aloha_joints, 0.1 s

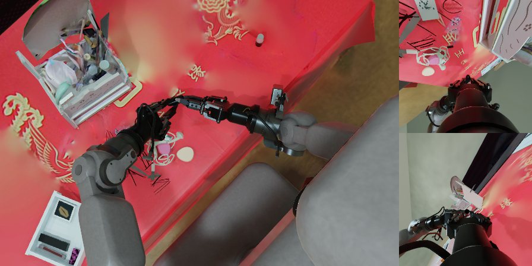R joints -73 70 9 60 74 15 -48, 427 -146 100, 87 48 0, 28 -50 -82, 19. L joints 42 -79 9 -64 -149 28 -45, 436 -133 94, 11 -84 -53, 81 -24 54, 18. Camera 139 88 1353, 15 -16 -98, -72 -69 0
[0.732, -1.372, 0.153, -1.122, -2.609, 0.481, -0.780, 0.21, -1.271, 1.216, 0.154, 1.047, 1.283, 0.256, -0.846, 0.21]

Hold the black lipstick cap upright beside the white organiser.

[0.730, -1.369, 0.159, -1.122, -2.612, 0.479, -0.777, 0.00, -1.271, 1.216, 0.154, 1.047, 1.284, 0.256, -0.846, 0.00]
